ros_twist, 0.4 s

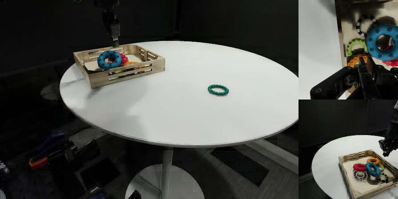R 476 216 128, 12 5 -99, 30 95 8, 12. Camera 166 -323 274, 55 65 -53, 75 -66 -2

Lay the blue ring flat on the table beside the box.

twist: {linear: {x: -0.015, y: 0.094, z: -0.020}, angular: {x: 0.55, y: -0.37, z: 0.69}}
gripper: {position: 0.049}
